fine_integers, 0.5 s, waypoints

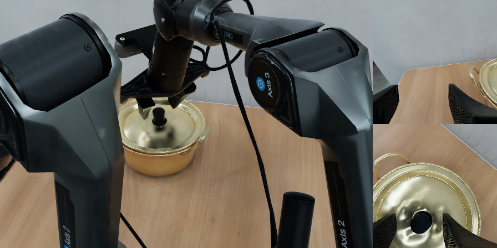R 375 170 111, 28 25 -92, 66 -75 0, 54. L 289 335 159, 94 15 -31, 9 -98 -20, 60. Camera -269 -5 590, 77 15 -62, 19 -98 0
37492,16951,11142,-27595,-10503,-5463,5410,28922,33512,15866,-23817,683,-16992,5983

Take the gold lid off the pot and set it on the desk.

36767,16342,13601,-27599,-10503,-5472,5538,28920,33484,15846,-23828,707,-16984,6052
